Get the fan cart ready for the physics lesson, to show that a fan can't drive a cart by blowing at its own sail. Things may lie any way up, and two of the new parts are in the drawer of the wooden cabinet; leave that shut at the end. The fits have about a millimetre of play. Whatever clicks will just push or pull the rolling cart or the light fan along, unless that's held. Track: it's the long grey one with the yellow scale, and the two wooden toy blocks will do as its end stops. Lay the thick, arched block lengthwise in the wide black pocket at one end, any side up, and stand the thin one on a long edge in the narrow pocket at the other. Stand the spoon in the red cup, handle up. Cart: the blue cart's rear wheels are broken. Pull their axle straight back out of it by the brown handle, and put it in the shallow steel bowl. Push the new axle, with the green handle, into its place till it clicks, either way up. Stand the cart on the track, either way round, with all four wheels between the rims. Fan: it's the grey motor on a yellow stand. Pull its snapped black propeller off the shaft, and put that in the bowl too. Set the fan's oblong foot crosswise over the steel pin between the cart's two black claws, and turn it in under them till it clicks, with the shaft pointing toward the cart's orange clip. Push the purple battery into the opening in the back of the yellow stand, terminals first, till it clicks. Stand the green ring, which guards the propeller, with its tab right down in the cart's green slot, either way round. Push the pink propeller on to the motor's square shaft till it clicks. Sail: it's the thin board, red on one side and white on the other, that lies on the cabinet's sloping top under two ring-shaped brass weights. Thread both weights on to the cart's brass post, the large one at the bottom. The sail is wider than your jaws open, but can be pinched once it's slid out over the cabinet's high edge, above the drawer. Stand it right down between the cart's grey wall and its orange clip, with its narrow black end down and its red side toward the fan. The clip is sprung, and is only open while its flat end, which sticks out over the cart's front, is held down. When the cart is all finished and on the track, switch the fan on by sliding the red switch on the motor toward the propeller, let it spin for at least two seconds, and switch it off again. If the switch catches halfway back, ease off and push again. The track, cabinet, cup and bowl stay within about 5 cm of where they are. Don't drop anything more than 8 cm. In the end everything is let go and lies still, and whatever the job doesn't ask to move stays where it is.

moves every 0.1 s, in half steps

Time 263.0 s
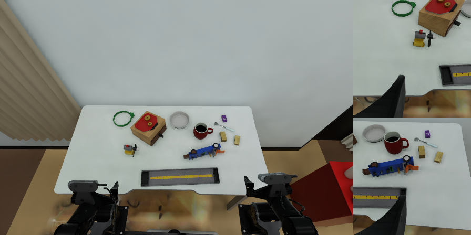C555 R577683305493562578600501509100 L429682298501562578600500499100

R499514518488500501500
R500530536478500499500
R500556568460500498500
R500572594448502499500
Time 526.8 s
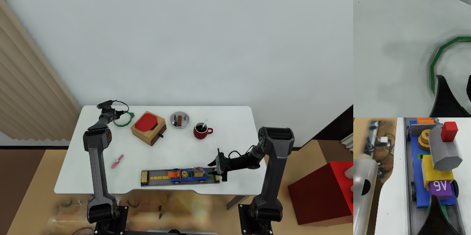C555 R539745333424565503501497600038 L395750423479584551591498542026

L484534471488496501500
L484534471488496501500
L484534471488498501500
L484534471486498501500
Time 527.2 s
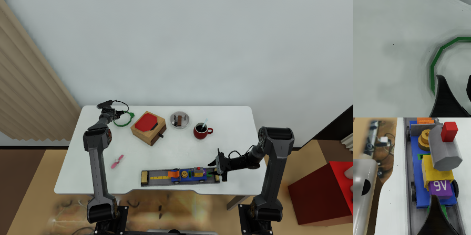C555 R539745333424565503501497600038 L394751422479584550590497543026

L484534471486498501500
L484534471488498501500
L484534471488498501500
L484534471488498501500
L484534471488498501500
L484534471488498501500
L486532475488498501500
L491524481490500501500
L497514488494500500500
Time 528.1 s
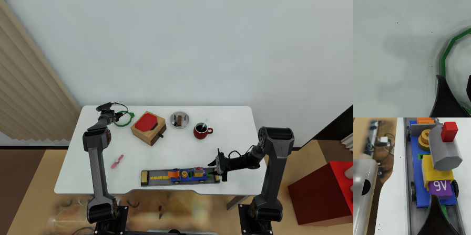C555 R539745333424565503501497600038 L393754420478586547590499544026

L500506494
L500504494
L500504494
L500504496
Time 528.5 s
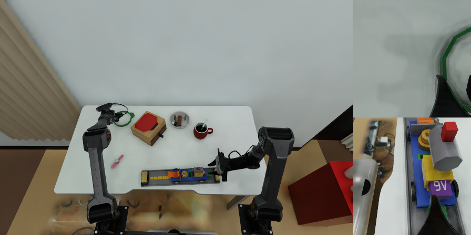C555 R539745333424565503501497600038 L393754419478586547590499544026

hold
hold
L498516502
L496528506
L493540512
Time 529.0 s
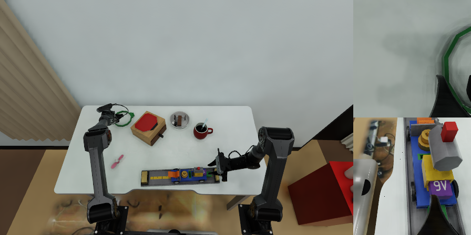C555 R539745333424565503501497600038 L393758420478586546590499544026

L491544517
L489538519
L489530517
L493518512
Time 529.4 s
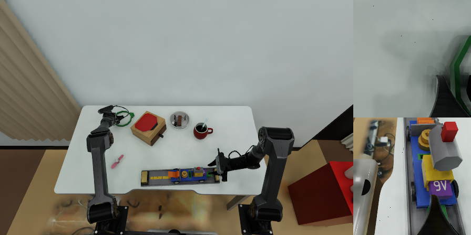C555 R539745333424565503501497600038 L391764422478586546590500543026

L497510510
L498504506
L498502504
hold
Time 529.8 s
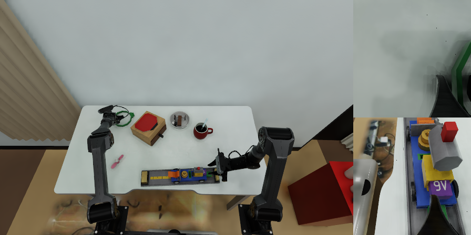C555 R539745333424565503501497600038 L391765423478586546590500543026

hold
L500502500498500500474
L500502500498500500474
L500500500498500498489
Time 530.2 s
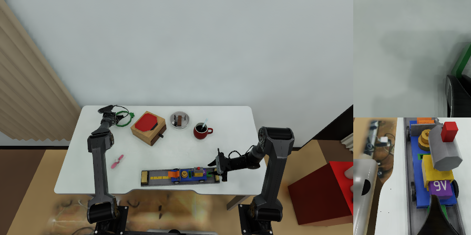C555 R539745333424565503501497600038 L390765423478586546590500543005

L502496498
L502492498
L502488500
L502478498
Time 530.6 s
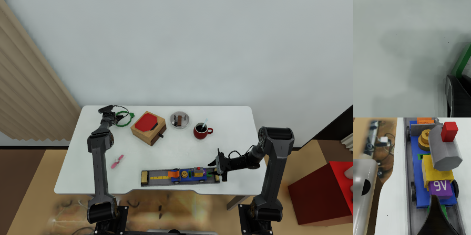C555 R539745333424565503501497600038 L390765423478586545590500543005

L502468500
L502454494500494500496
L499444488502492500496
L498456466502480500496
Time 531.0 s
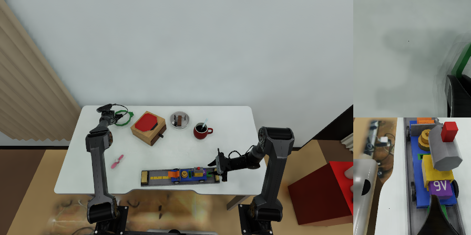C555 R539745333424565503501497600038 L390760421477587543589500546005

L497472450502472500496
L498488438504464500496
L498492436504462500496
L502494438506462500496
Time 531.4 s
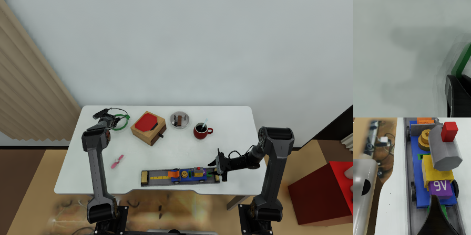C555 R539745333424565503501497600038 L388759408468588536577502564005

L504492440506464500496
L505492442506464500496
L505492442506466500496
L505492450506470500496
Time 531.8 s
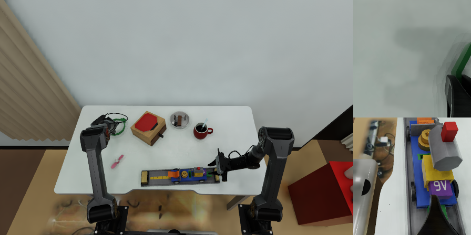C555 R539745333424565503501497600038 L387760397461587529562501578005

L503492458504474502496
L504492474504484502496
L505492482502490502496
L505490490
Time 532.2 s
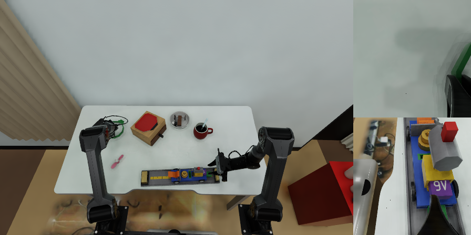C555 R539745333424565503501497600038 L387760392458587527554500584005

L506490498
L506490500
L504490500
L504490502
L504490500
L504490500
L504490500
L504490500
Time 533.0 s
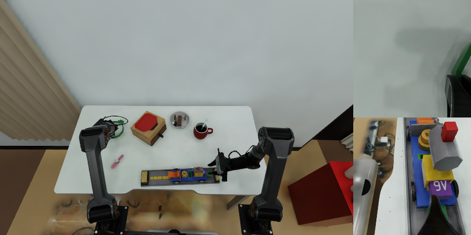C555 R539745333424565503501497600038 L387760392458587527553499585005

L504490500
L504492502
L504496500
hold
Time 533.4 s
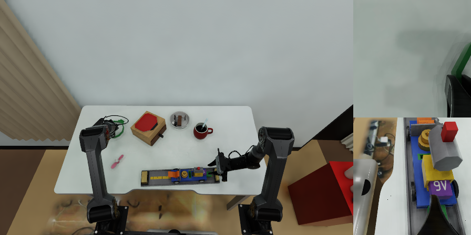C555 R539745333424565503501497600038 L388759392458586527554500584005

hold
hold
hold
L500510500
L498518500
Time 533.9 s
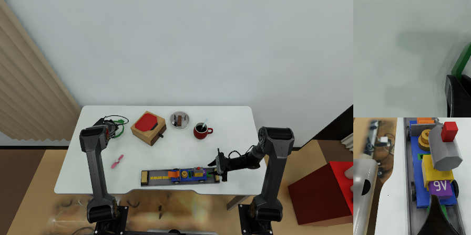C555 R539745333424565503501497600038 L388759392457586527554500584005

L498528500
L498536500
L498536502
L498532508
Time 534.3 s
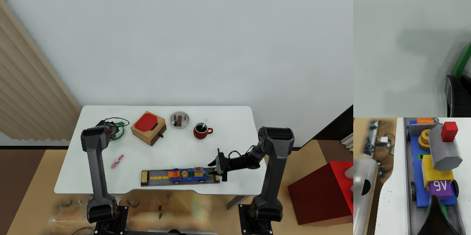C555 R539745333424565503501497600038 L387763390457586526553502585005

L501522510
L501514510
L501508510502500498519
L501504510502500498519
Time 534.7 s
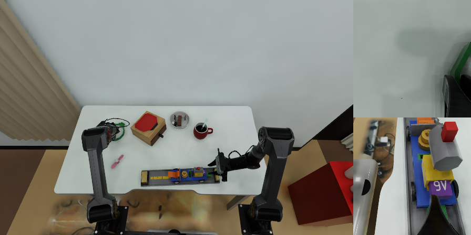C555 R539745333424565503501497600038 L387764391457586526553501585016

L500504508502500498514
L502508504
L500508504
L502508504
L502508504
L506498502
L510490497
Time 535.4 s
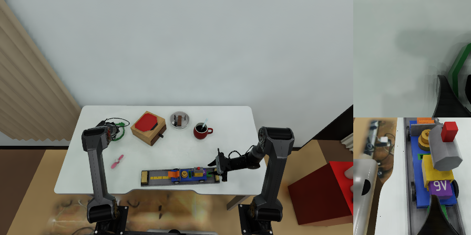C555 R539745333424565503501497600038 L387764391457586526553501584023

L520472493500498496500
L525458486502494492500
L520464493503482480500
L508474502506468468500
